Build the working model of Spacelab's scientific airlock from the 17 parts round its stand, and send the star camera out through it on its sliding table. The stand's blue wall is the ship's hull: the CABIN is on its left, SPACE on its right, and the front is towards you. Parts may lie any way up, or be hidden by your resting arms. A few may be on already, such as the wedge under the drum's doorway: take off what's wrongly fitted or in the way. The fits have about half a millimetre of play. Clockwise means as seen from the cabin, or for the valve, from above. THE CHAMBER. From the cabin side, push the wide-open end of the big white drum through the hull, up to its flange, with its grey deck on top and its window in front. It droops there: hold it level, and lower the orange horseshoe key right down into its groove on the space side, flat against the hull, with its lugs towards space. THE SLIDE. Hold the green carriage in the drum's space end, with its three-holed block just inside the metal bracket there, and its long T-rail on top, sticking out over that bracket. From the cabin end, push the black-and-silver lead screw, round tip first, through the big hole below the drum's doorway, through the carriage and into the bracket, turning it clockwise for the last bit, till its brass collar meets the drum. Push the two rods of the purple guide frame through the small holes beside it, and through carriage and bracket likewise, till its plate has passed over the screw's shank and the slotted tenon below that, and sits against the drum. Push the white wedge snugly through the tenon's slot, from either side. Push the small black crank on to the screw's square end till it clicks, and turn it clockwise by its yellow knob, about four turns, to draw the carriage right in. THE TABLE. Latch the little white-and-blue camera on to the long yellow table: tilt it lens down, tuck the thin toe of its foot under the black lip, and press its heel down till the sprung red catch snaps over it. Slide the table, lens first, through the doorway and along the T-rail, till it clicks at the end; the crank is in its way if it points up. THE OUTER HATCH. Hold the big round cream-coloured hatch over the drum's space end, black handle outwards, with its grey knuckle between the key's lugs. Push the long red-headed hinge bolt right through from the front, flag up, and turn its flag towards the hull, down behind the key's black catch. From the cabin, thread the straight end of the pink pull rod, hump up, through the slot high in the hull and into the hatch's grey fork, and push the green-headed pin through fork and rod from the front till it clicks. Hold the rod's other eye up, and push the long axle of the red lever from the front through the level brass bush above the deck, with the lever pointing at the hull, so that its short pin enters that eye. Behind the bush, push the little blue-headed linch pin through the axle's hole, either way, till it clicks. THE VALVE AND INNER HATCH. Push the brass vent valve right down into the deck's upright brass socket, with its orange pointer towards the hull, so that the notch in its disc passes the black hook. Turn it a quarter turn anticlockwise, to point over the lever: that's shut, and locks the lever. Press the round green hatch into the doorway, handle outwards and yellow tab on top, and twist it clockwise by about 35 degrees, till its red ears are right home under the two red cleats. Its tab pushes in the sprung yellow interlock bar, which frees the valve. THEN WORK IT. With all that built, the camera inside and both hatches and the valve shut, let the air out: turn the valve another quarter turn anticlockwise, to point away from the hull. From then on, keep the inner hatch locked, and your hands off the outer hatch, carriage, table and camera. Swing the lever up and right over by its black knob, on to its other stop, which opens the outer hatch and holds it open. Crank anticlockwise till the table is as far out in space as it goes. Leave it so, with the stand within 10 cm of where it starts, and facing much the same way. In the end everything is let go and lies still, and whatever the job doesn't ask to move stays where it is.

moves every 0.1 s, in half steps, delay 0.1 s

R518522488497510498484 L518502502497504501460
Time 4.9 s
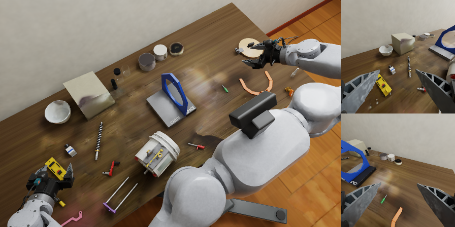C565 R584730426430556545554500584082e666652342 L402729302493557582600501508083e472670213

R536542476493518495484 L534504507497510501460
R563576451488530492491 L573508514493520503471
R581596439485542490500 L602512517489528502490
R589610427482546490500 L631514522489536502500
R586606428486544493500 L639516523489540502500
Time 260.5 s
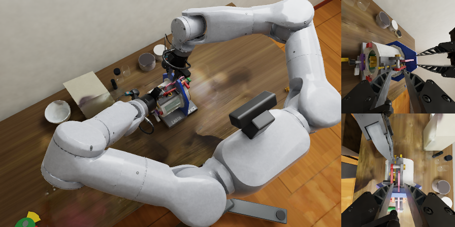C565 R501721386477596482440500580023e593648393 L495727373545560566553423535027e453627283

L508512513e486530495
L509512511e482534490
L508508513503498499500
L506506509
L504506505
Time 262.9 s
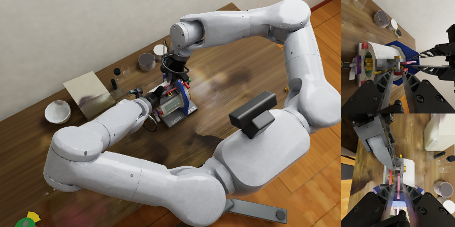C565 R500727385476595483440499580015e592649393 L497730376544561566555423534017e450634283

R501506498500500500495
R501504498500500500495
R501504498500500500495
R500504500500500500495
R501502498498500499495
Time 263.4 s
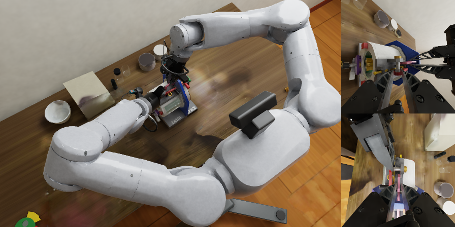C565 R499727384475595483440499580005e591649393 L497730376544561566555423534017e450634283

hold
hold
hold
R500502500500500500508
hold
hold
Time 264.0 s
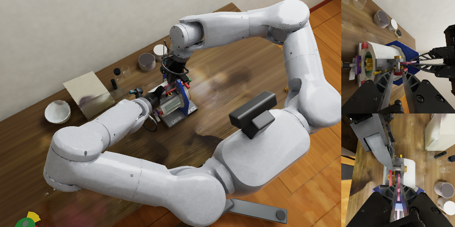C565 R500728384476595482440499580004e592650393 L497730376544561566555423534017e450634283

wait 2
R500496500497500505500 L499498502498498492490
R502494501494500508500 L499496502496498485490
R502492504492502509500 L498498503501498484490
R502490504492502509500 L495498507506498487490e485538480
R502494504495502504500 L497500505507500486490e484542477
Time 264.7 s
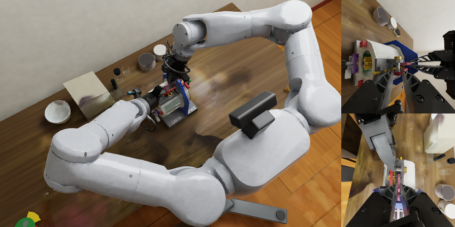C565 R499727384470593478440500580004e594651394 L497730377549556567547418534017e449637282

R501496503 L497498505510498485490
L495500504508498488490
L497500505506500492490
L498500503
hold
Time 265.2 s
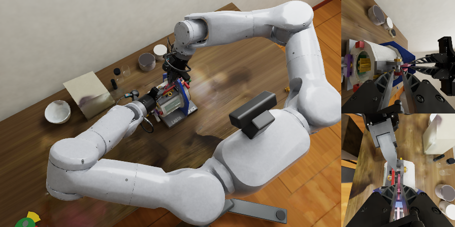C565 R500726385470593477440500580004e595651394 L496730378553547571539413529017e447643280

hold
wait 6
R500498500 L497500501
hold
L499500502
L498500503
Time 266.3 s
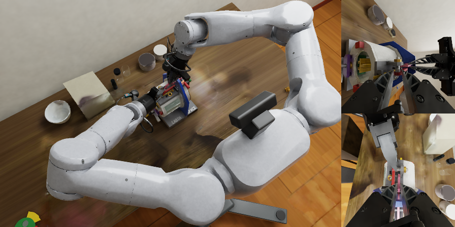C565 R500726385470593477440500580004e595651394 L496730378554547570539412529017e447644280

L497500505e496512492
L495500507e496514492
L495500507
L494500505
L494500505
L494500505
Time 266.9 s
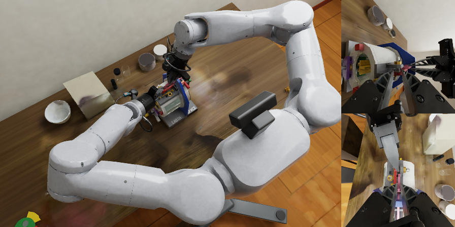C565 R499726385470593477440500580004e595651394 L495729379554547570539412529017e447645279

L493500507
L495500504
L496500502e497508491
L496500502e497508491
L496498502
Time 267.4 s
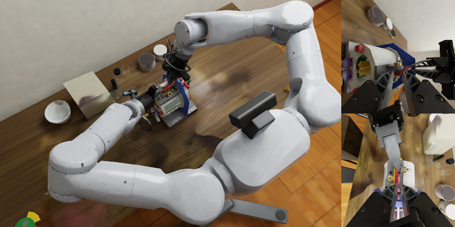C565 R500726385470593477440500580004e595651394 L495730379554547570539412528017e447646279

L496500502
L496500502
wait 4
R500500500500500500514 L499500502500498500514
R500500500500500500513 L500500500500500500506
R500500500500500500507
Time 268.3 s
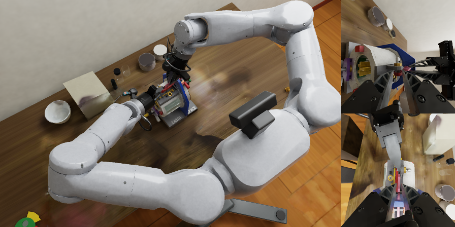C565 R500726385470593477440500580016e595651394 L493729380553547571539413529025e446646279

L508500496
L507500497
L505500496
L504500498
hold
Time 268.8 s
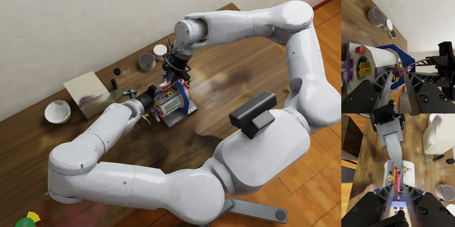C565 R500726385470593477440500580016e595651394 L494729380553547570539412529023e446646278

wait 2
R502492501 L496496492
R503486502 L492492487
R506472509 L480484476
R511462512 L473478469
R527454514499508504519 L468476466
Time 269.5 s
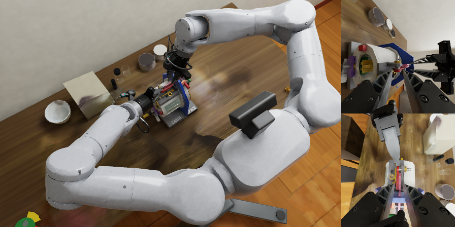C565 R501722385471593476440501580016e600650393 L492727375554547570539412528023e446645273

R543452512500516507519 L469476467
R581474509497536512511 L479486481
R611496504491550516500 L491494496
R630542497489552512500e671538442
R627574492490552508500e652536427
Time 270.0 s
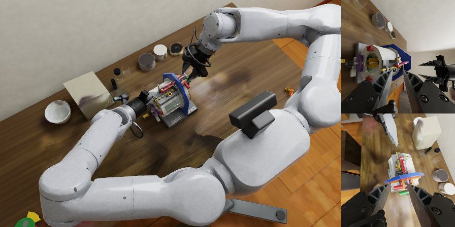C565 R521718386455588485468499595035e625653386 L488723371554546570539412528023e446644266

R623592487491548503500
R620598488492546502500
R621598486493546500500
R624596486493546500500
R628590486494546498500
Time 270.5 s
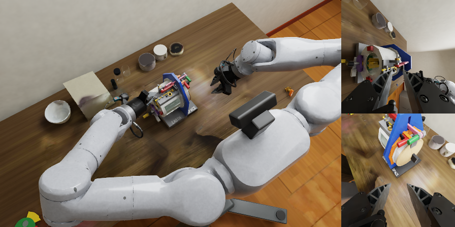C565 R550742384449586501508504600035e653657366 L488723371554547570539412528023e446644266

R634586488497548498500
R637578485499552497500
R640574480499554497500
R639570474501554498500
R643570472502554497500
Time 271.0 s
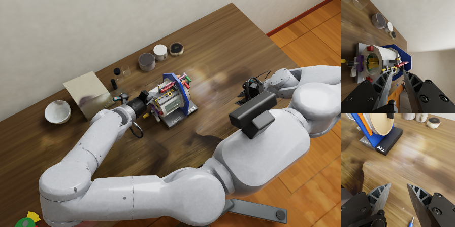C565 R582760382454585525551503586035e665653346 L488723371554547570539412528023e446644266

R639566467504554498500
R636562465506554502500
R602548468504540501500
R572536477503526499500
R529514493503512502500
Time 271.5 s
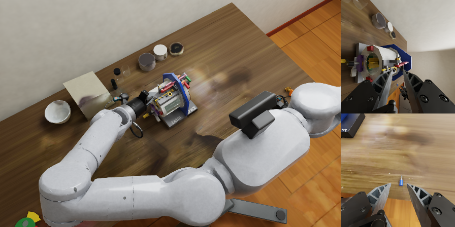C565 R610773375466583545580500560035e667651337 L488723371554547570539412528023e446644266

R511506498
R499500504
R499500504
R499500504
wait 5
R499502502500500500492
R499504502500500500492
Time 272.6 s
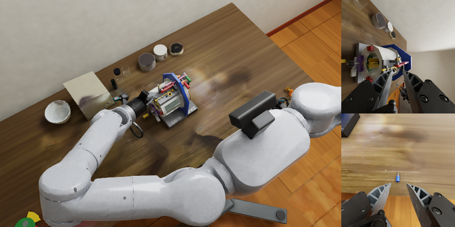C565 R611774375467583546581500559033e667652338 L488723371554547570539412528023e446644266

R496508502498500499495
R495512504
R491514506
R492516509
R490516508
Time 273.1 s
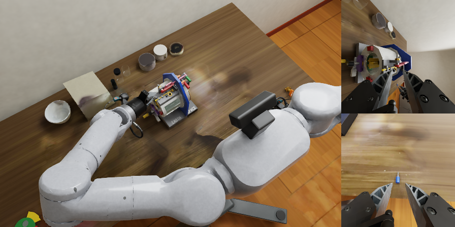C565 R610777376467583545581500558028e666654341 L488723371554547570539412528023e446644266

R490516508
R491516506
R493514507
R494510505
R495506504
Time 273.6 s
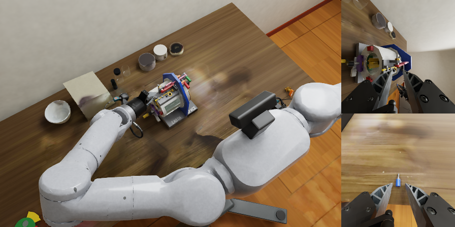C565 R608781378467583545581500559028e665657347 L488723371554547570539412528023e446644266

R497504501500500500472
R498502499500502500472
R498500499500500500486
R498500499500500500492
R500500500500500500492
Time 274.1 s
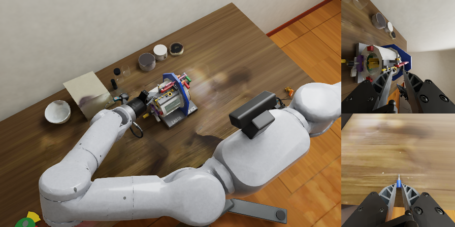C565 R608781378467583546581500558009e664657348 L488723371554547570539412528023e446644266

R501500498500500500492
R500496500
R500492500
R501486498
R502482497
R504488498
R504496498
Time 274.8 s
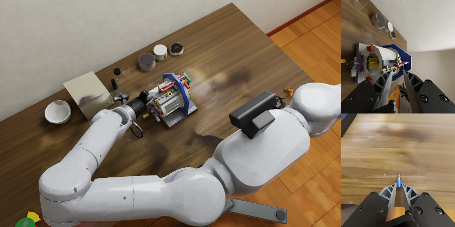C565 R607778378467583546581500558009e665656345 L488723371554547570539412528023e446644266

hold
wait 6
R489494505501488498492
R480486508505478496492
R460470519516458494492
R441458522523440491492
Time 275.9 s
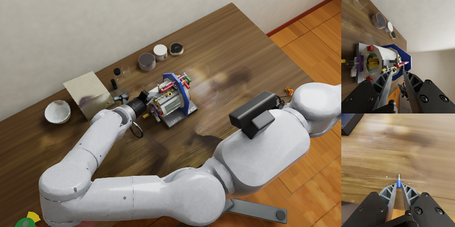C565 R603775380461581544569494572009e666654344 L488723371554547570539412528023e446644266

R429446529530430492492
R424440533537424492492
R424438533543426491492
R421436531546430493492
R416432530551432493492
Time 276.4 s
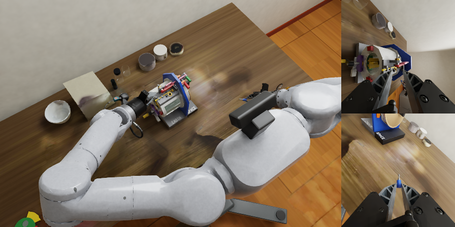C565 R583759388440571537508459591009e665652345 L488723371554547570539412528023e446644266

R413430528553432493492
R406424523556436492492
R403420521559438495492
R395414518562438494492
R392412516563440493492
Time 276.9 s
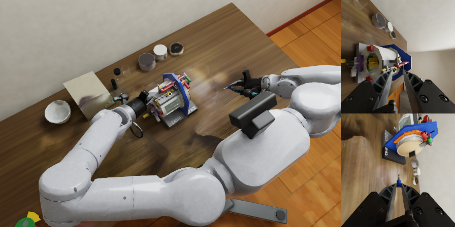C565 R560741393425559531458422546009e663653350 L488723371554547570539412528023e446644266

R385408508564440491492
R381408503564440491492
R377410496567440490492
R374414489566440489492
R373424481564440488492
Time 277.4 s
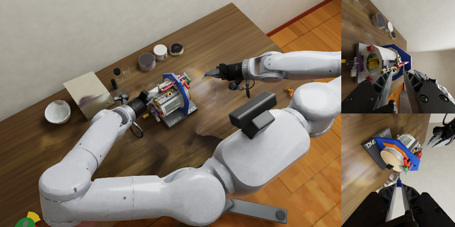C565 R532720394418553521443424469009e655657364 L488723371554547570539412528023e446644266

R375432480565438486492
R382452475563436485492
R384464474562436487492
R395488469559436485492
R402502466557434484492
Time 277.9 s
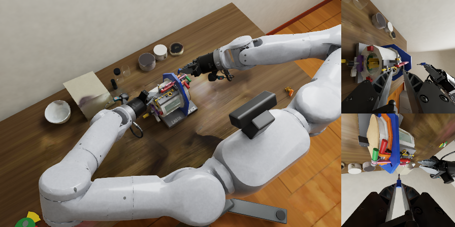C565 R505710389418557505472468409009e635659383 L488723371554547570539412528023e446644266

R417520469550438483492
R429528473542444485492
R453536480527462489492
R470534487516478494492
R487528494507490497492
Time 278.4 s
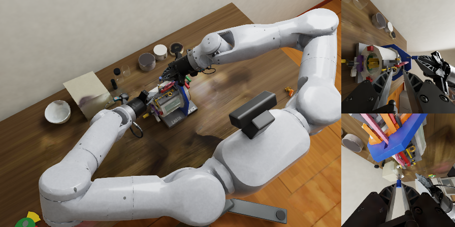C565 R490717384425566493510501401009e616657392 L488723371554547570539412528023e446644266

R495518497
R498512499
R499506497
hold
hold
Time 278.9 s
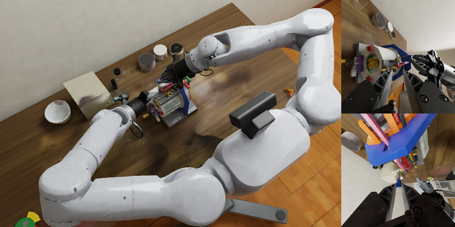C565 R490720384425566492512502401009e613657392 L488723371554547570539412528023e446644266

R502504497
R503506495497500498492
R502508497
R501508498
R501508498
R498506499
R498506499
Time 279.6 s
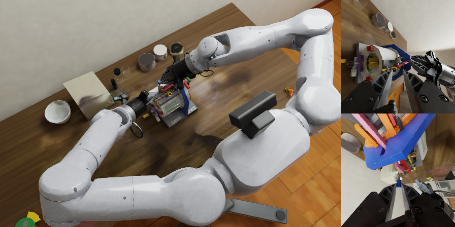C565 R490721383426566491512500401009e613657392 L488723371554547570539412528023e446644266

R498506499
R500508500
R500508500
R500510500
R498510499
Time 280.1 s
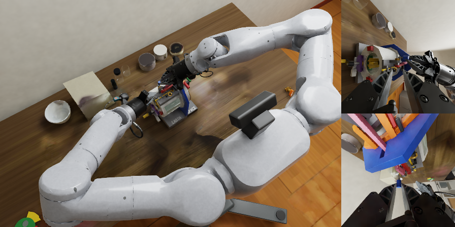C565 R490722383426566491512500401009e613658392 L488723371554547570539412528023e446644266

R498512499
R498510499
R500512500
R501512498
R501510498
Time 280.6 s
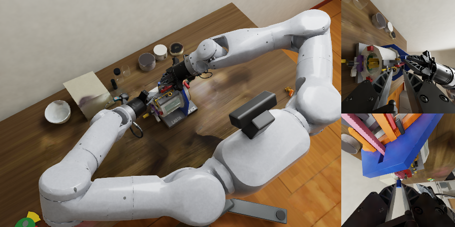C565 R490724383425566491512500401009e612659392 L488723371554547570539412528023e446644266

R504510498
R502508497
R502506497
R504506498
R503506499
R504506498
R504506498
R503506499
R501506498
R501504498
R501502498
R501502498500500500514
R501502498500500500510
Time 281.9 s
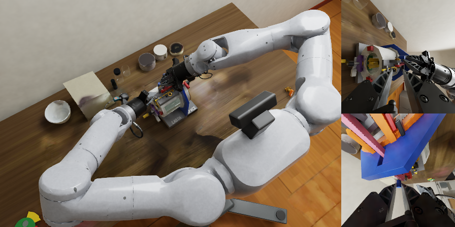C565 R490725383425566492512500401011e612659392 L488723371554547570539412528023e446644266

R501502498500500500506
hold
hold
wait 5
R503494502 L479508481495496504511
R508488503 L458518462490490508511
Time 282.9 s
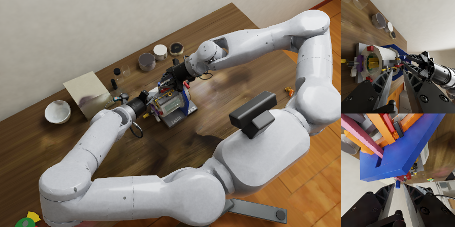C565 R490725383425566491512500401018e614659392 L486724369553548570540413530027e447644261

R519476504499504502515 L427528433484482513506
R528466505496506502515 L407534412479478517500
R547456513486524510509 L396532407478476519500
R561448520474542516500 L397530410480476518500
R588462520459554525500 L399528411482474519500
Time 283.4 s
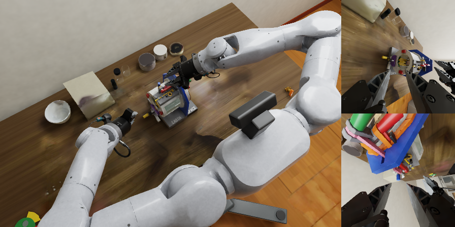C565 R499716384420560497496490401033e626658386 L463735347531570565546430554033e453652239

R606474519450560531500 L397528413483472518500
R627504519441560532500 L400524419489470516500
R636524518439556533500 L395528413486470520500
R647546516432552528500 L396538404482472519500
R649554513429548529500 L397540403481472521500e532508471
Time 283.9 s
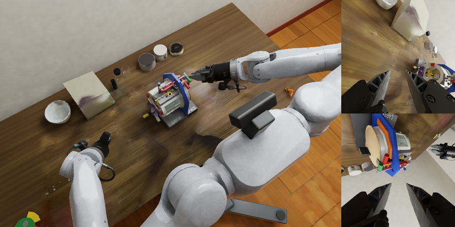C565 R527715387407535514465436432033e654658365 L437744323502583555541449575033e468674218

R646562513429546526500 L397540400481472521500
R646568513427544525500 L399542399481474521500
R639564510425544524500 L397542400481472521500
R634562507425542521500 L399540399483472522500
R625556506426542522500 L398540398484472523500
